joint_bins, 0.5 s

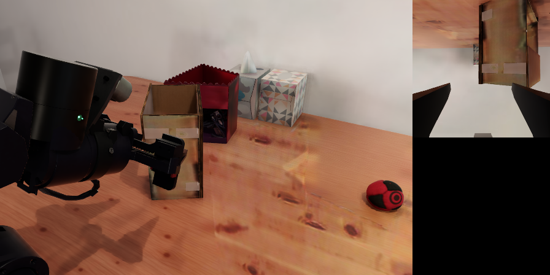R joints -8 21 14 -17 -8 -2, 243 -10 169, 92 1 -40, 0 100 1, 79. Camera -57 -273 394, 75 46 -47, 52 -85 0

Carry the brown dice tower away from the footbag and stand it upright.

120 243 231 73 96 71 172
